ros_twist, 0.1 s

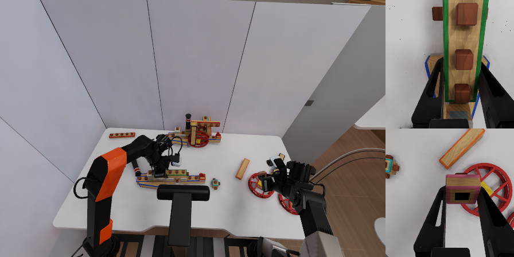R 238 -330 182, 68 18 -71, 25 -97 0, 31. L 283 99 83, 2 -27 -96, -100 -5 -1, 31. Camera -100 -13 808, 70 -1 -72, 3 -100 4

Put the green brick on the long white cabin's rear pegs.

right_twist: {linear: {x: 0.000, y: 0.000, z: 0.000}, angular: {x: 0.00, y: 0.00, z: 0.00}}
right_gripper: {position: 0.000}
left_twist: {linear: {x: -0.004, y: 0.009, z: -0.028}, angular: {x: 0.05, y: 0.03, z: 0.00}}
left_gripper: {position: 0.000}
